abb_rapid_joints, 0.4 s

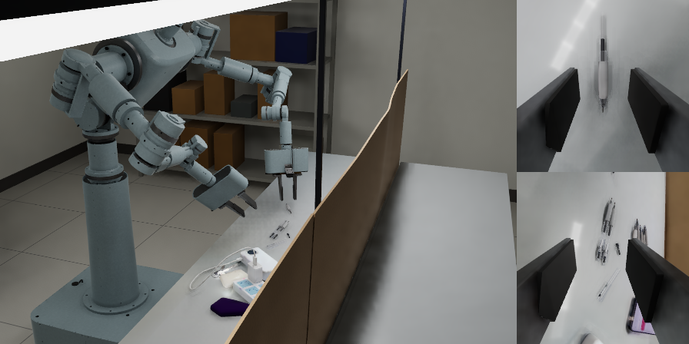R joints 20 65 -17 -115 12 49 9, 374 -57 109, 45 58 -68, 77 13 62, 43. L joints -20 54 8 -109 -57 63 -19, 426 218 51, 12 -21 -97, -87 -49 0, 42. Camera 1001 -1676 867, -32 88 -34, 94 34 0
T_ROB_R: MoveAbsJ [19.9,64.7,-16.7,-115.4,12.2,49.2,8.9], vmax, fine, tool0;
T_ROB_R: g_MoveTo 42.8;
T_ROB_L: MoveAbsJ [-20.5,53.7,8.1,-109.1,-57.3,62.5,-19.0], vmax, fine, tool0;
T_ROB_L: g_MoveTo 41.7;

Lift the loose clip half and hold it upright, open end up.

T_ROB_R: g_MoveTo 42.2;
T_ROB_L: MoveAbsJ [-19.7,53.7,6.9,-109.2,-57.2,63.3,-18.7], vmax, fine, tool0;
T_ROB_L: g_MoveTo 41.9;
